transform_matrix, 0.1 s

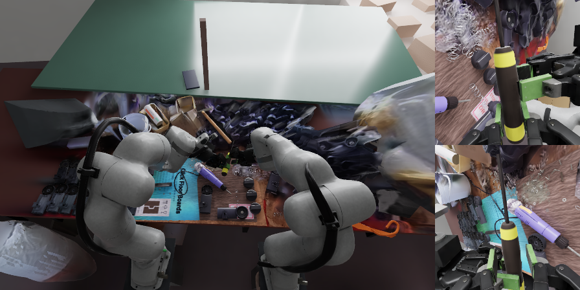R 432 -61 212, 19 74 -64, -15 -63 -77, 45. L 392 -40 202, -20 -79 -58, -14 -56 82, 28. Camera -175 -25 1260, 55 3 -83, 4 -100 -1
right matrix: 0.970 -0.152 0.189 0.432 -0.242 -0.625 0.742 -0.061 0.006 -0.766 -0.643 0.212; gripper: 0.045
left matrix: 0.971 -0.139 -0.195 0.392 -0.240 -0.560 -0.793 -0.040 0.001 0.817 -0.577 0.202; gripper: 0.028

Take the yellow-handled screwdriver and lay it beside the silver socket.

right matrix: 0.970 -0.152 0.188 0.426 -0.242 -0.626 0.742 -0.087 0.004 -0.765 -0.644 0.234; gripper: 0.060
left matrix: 0.971 -0.140 -0.195 0.394 -0.240 -0.560 -0.793 -0.031 0.002 0.817 -0.577 0.207; gripper: 0.000
